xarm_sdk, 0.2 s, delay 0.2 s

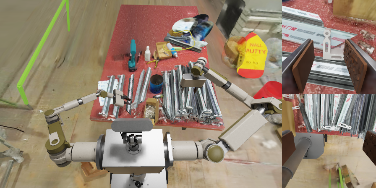R 433 -375 373, 1 0 -100, -2 -100 0, 84. L 521 70 78, 8 -74 -67, -99 -10 -1, 36. Camera -173 -36 1279, 54 0 -84, -1 -100 -1
right.set_servo_cartesian([432.8, -374.9, 372.7, 179.9, -0.7, -0.9])
right.set_gripper_position(850)
left.set_servo_cartesian([521.3, 70.0, 78.3, -178.9, -47.9, -85.0])
left.set_gripper_position(367)

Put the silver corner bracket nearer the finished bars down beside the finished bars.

right.set_servo_cartesian([432.9, -374.9, 372.7, 179.9, -0.7, -0.9])
left.set_servo_cartesian([524.7, 68.1, 77.7, -178.5, -48.4, -88.3])
left.set_gripper_position(376)
